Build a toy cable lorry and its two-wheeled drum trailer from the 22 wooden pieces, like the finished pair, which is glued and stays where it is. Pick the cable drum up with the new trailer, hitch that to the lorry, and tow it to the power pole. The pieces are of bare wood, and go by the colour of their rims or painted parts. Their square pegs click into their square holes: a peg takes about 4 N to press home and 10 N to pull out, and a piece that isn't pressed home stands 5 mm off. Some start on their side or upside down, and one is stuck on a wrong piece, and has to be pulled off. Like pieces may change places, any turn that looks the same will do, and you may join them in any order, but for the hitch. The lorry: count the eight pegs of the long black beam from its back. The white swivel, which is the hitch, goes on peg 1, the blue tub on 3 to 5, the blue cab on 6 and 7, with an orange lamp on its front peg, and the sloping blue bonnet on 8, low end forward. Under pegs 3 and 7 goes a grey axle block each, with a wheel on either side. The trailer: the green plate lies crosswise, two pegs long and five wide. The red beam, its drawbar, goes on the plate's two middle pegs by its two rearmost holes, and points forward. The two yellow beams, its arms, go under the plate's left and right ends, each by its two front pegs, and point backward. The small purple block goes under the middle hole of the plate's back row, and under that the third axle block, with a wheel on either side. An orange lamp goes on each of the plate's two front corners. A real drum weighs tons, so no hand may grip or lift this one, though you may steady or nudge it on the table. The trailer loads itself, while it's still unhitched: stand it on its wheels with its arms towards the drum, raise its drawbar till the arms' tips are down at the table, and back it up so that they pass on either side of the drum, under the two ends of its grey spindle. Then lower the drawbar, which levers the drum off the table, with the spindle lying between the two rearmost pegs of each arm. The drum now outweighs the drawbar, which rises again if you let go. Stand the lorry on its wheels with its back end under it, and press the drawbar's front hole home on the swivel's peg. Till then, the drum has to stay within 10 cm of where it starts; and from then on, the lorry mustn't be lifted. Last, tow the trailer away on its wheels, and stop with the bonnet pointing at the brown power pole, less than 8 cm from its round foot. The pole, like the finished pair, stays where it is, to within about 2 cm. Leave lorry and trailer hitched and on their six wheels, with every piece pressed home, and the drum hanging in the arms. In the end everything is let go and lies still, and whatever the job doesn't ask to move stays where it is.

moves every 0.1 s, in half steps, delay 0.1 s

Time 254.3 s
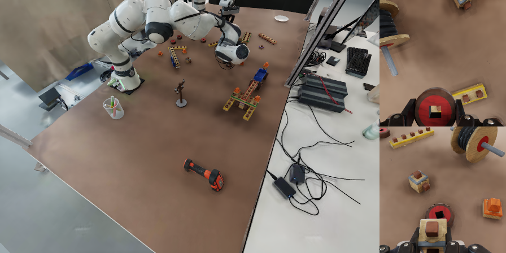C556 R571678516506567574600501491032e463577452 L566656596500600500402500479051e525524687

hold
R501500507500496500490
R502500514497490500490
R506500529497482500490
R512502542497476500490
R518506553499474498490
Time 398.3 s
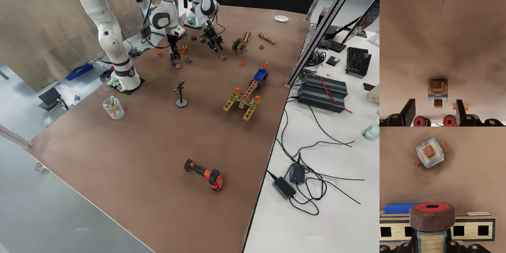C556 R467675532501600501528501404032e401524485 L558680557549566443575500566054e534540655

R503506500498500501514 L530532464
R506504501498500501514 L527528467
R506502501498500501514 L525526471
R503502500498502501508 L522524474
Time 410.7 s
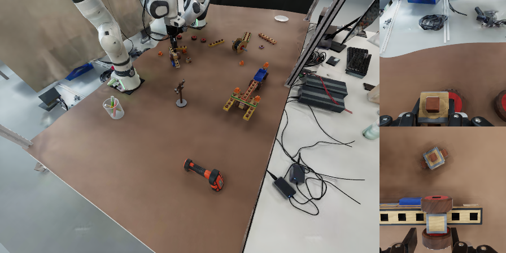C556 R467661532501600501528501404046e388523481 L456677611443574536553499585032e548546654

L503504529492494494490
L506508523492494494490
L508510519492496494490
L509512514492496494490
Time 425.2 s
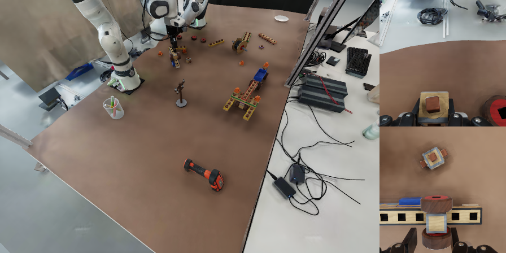C556 R467661532500600501528501404046e388523481 L457681618446577533551499586032e548544655

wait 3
L499500498
L499502498
L499504498
L499506498
L499508498
L499510498
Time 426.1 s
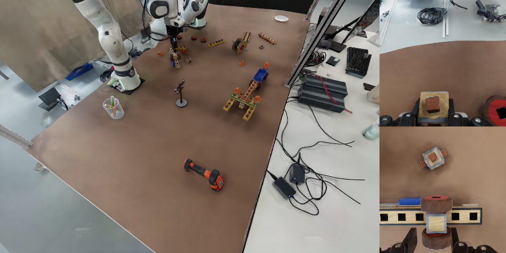C556 R467661532500600501528501404046e388523481 L457681618446577533551499586032e548544656

L502516499
L503520500
L504522502
L504526502
L501526502
L500528500
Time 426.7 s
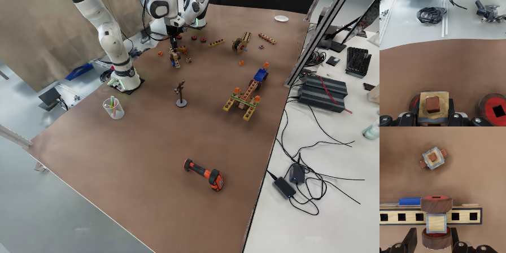C556 R467661532500600501528501404046e388523481 L459683619446577534550497587032e548544656

L499530498497502500490
L501534502
L501534502
L501534502
L501534502
L501534502
L501534502
L501534502
L501534502
L501534502
L500526500
L500516500
L500508500500500500490
L500500500
L500496500
L500494500
L501492502
L501490502
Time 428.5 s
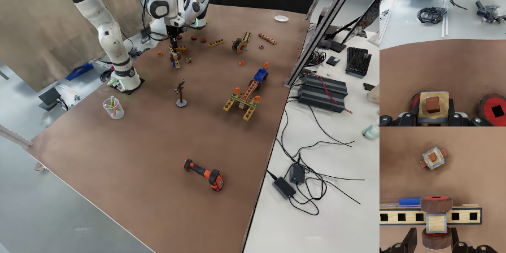C556 R467661532500600501528501404046e388523481 L459682619446577534550497587032e548544656

L501494502
L503496500
hold
hold
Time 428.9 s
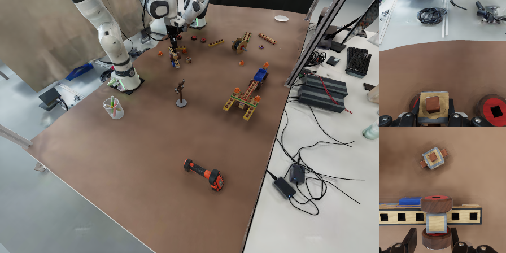C556 R467661532500600501528501404046e388523481 L459681619446577534550497587032e548544657

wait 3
L502492496
L505482491
L510482484497500500490
L512486477
L512490474496502501490
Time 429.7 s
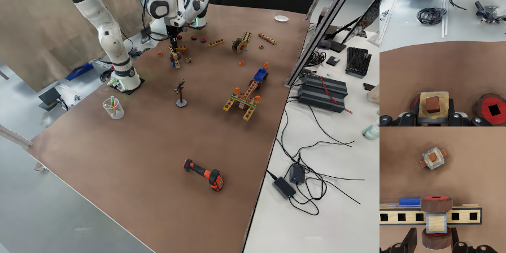C556 R467661532500600501528501404046e388523481 L460679619446577533550497587032e548543658

L509492474
L506494476
L506494476495504504490
L508496475495504504490
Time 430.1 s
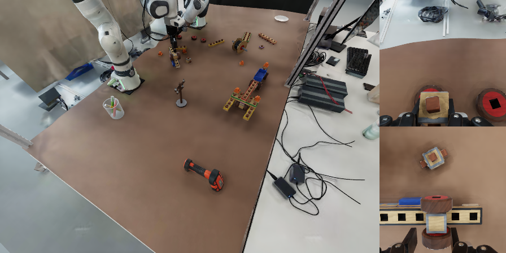C556 R467661532500600501528501404046e388523481 L461678616446578533549498587032e548542659

L508496475494504502490
L506498479495504504490
L504498483495506504490
L503500487495506504490
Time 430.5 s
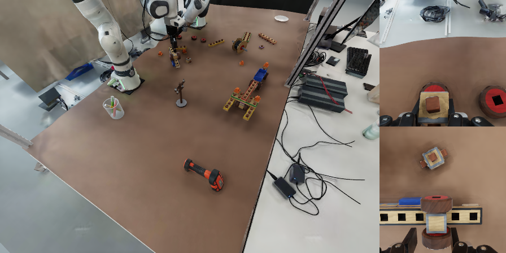C556 R467661532500600501528501404046e388523481 L462678615446578531549498587032e549542660

L504500489497506503490
L504500489497506503490
L504500489497506503490
L502500490497504503490
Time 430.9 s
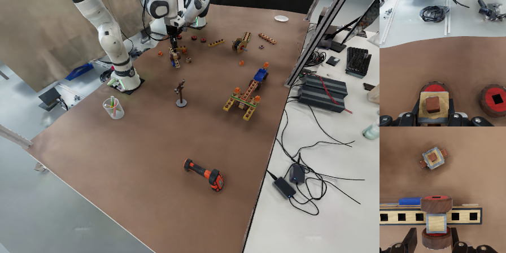C556 R467661532500600501528501404046e388523481 L462678614446578532550499587032e549542660

L501502492
L500504497
hold
L496502501
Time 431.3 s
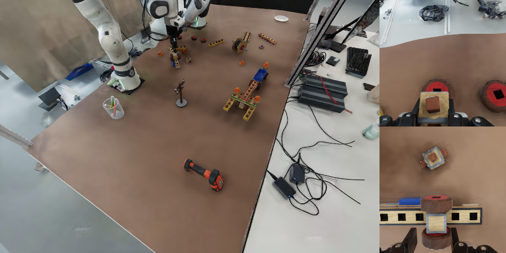C556 R467661532500600501528501404046e388523481 L463678613446578531551500586032e549542660

L494502499
L493500501
L494500499
L496500498
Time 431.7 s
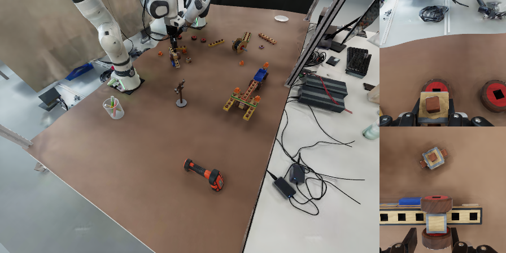C556 R467661532500600501528501404046e388523481 L463678613446578532551500586032e549542659

hold
hold
hold
hold
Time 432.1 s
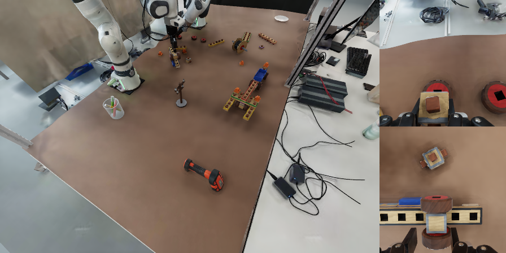C556 R467661532500600501528501404046e388523481 L462678613445578532551501586032e550543659

hold
L490502506
L481502511
L473502515
L470502517
L472502516
L476502512
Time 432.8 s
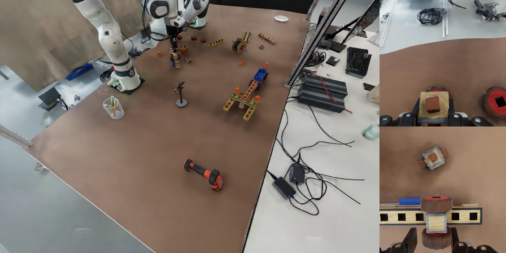C556 R467661532500600501528501404046e388523481 L460678615446577533553500585032e549543658

L479504510499494498490
L479506510499494498490
L484508508499492498490
L488508507499492498490
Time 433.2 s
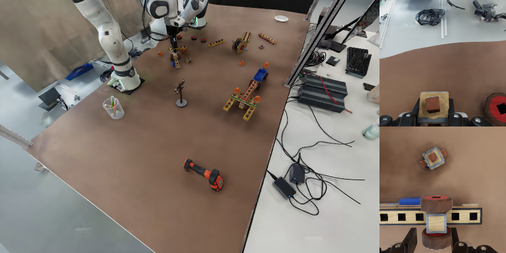C556 R467661532500600501528501404046e388523481 L457678616446577534554500584032e548543657

L493508504497492500490
L495508504496492498490
L497508503497492497490
L497508503499494498490
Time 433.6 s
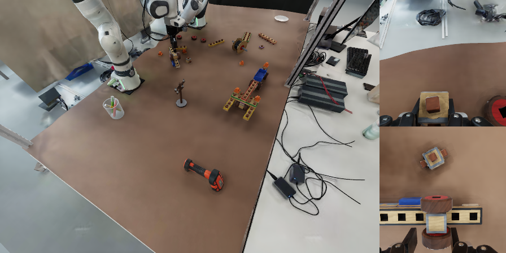C556 R467661532500600501528501404046e388523481 L456678616446577534553500585032e548544657

L497508503499494498490
L497508503499494498490
L497506503
L498504501
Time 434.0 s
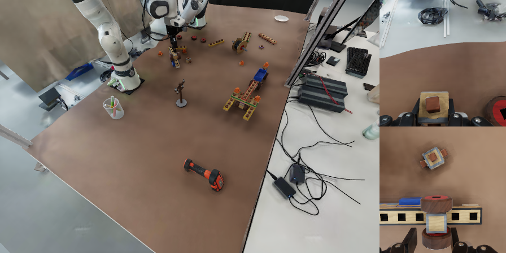C556 R467661532500600501528501404046e388523481 L456679617446578532552501586032e548544657

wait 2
L499502498
hold
L498502501
hold
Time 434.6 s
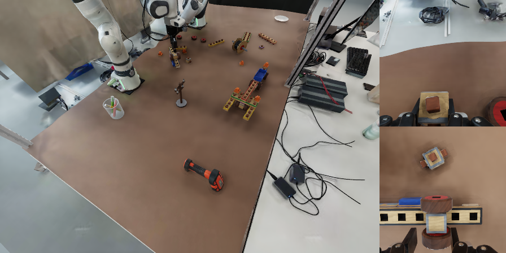C556 R467661532500600501528501404046e388523481 L456680617446578531551501586032e548544656

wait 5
L499500498
hold
L499502498
hold
L502502499
hold
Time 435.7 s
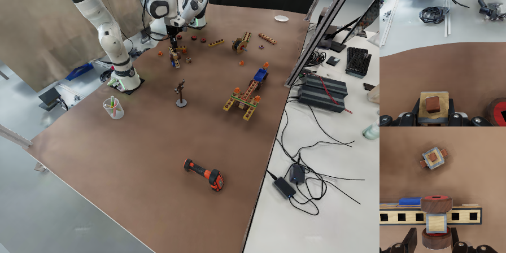C556 R467661532500600501528501404046e388523481 L456680617446578531551500586032e548544656

L500502497
hold
hold
L499502498
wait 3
L500502497
hold
L500504497
L500504497
L500504497
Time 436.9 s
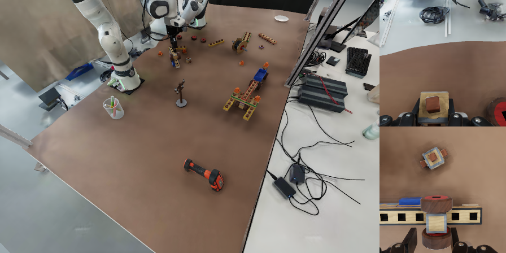C556 R467661532500600501528501404046e388523481 L456681617446578531550500586032e548544655

L502504499
hold
hold
hold
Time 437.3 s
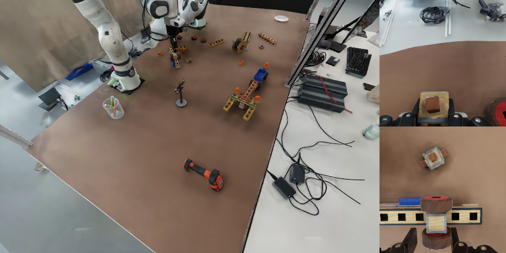C556 R467661532500600501528501404046e388523481 L456681617446578531550500587032e548545655

hold
L500504500
L500506500
L500508500
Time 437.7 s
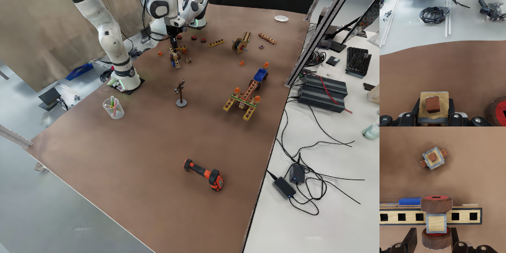C556 R467661532500600501528501404046e388523481 L456682617446578531550500586032e548545655

L500508500
L500508500
L500508500
L503508500
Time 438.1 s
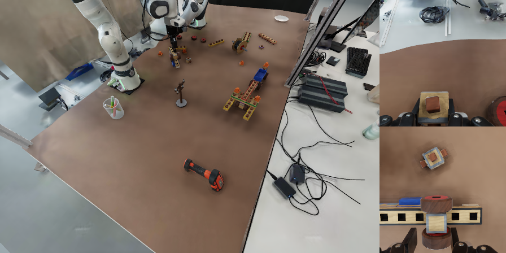C556 R467661532500600501528501404046e388523481 L456683617446578531550500586032e548546654

L504510502
L507514505
L509518505
L511522507
L512524508
L512524508
L512524508
L512524508
L512524508
L512524508
L512524508
L512524508
L512524508
L505512503
L500500500
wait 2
L500500500500500500516
L500500500500500500516
